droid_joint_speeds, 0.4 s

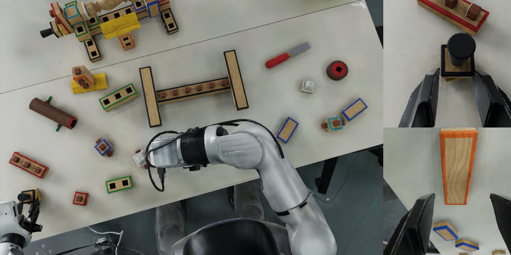R joints -116 -2 100 20 103 82 7, 210 3 49, -1 -25 -97, 100 -9 1, 52. L joints 26 62 34 21 -37 21 -49, 187 432 31, 69 -5 -72, -8 -100 0, 31. Camera 146 32 834, 16 -4 -99, -22 -98 0

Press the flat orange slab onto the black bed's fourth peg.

[0.15, 0.00, 0.07, -0.02, 0.05, -0.09, -0.17, 0.38, 0.00, 0.00, 0.00, 0.00, 0.00, 0.00, 0.00, 1.00]
